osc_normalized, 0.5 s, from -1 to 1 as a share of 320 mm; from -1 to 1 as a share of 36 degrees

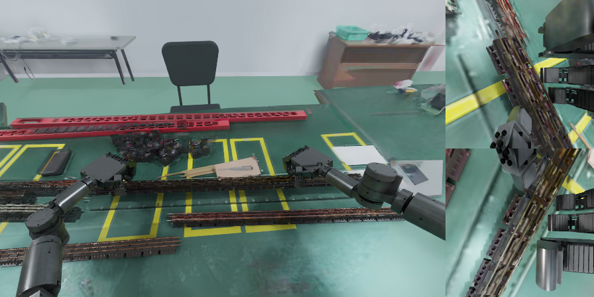R 617 -291 53, -1 1 -100, -100 9 1, 38, tips -59 -67 136, -72 -120 139, -39 -120 126, -6 -90 65. L 584 388 56, -5 -1 -100, 99 12 -5, 34, tips -58 85 126, -63 132 123, -32 136 121, -11 105 33. Base. Camera 57 1 696, 75 0 -66, 0 -100 0

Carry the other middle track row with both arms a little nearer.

[-0.032, 0.054, 0.014, -0.008, -0.011, -0.002, 1.00, 0.000, 0.000, 0.000, 0.002, 0.003, -0.001, 0.000, 0.000, 0.000, 0.000, 0.000, 0.000, -0.044, 0.053, 0.015, -0.002, -0.005, -0.004, 1.00, 0.000, 0.000, 0.000, 0.000, 0.000, 0.000, 0.000, 0.000, 0.000, 0.000, 0.000, 0.000, 0.000, 0.000, -0.003]
